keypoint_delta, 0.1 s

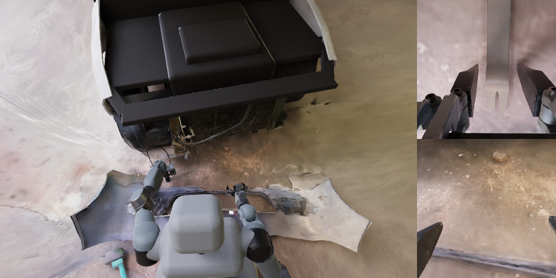R 149 1421 515, -14 59 80, 98 -1 18, 101. L -357 1637 639, 4 99 10, 36 8 -93, 39. Camera 1652, -2 85 53, 100 2 0

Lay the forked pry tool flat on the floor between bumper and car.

L501502501498500505501501496
